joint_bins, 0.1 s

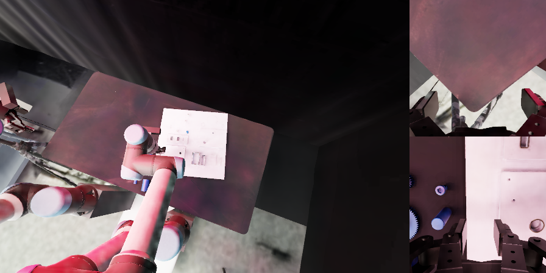R joints -167 -93 134 -131 -90 0, 334 -38 83, 0 0 -100, 21 -98 0, 29. L joints -169 -117 116 -90 -90 53, 271 440 298, 0 0 -100, -67 -75 0, 85. Camera 216 -334 976, 29 9 -95, 30 -96 0

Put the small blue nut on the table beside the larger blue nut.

119 136 120 129 128 119 88 128 128 128 128 128 128 255
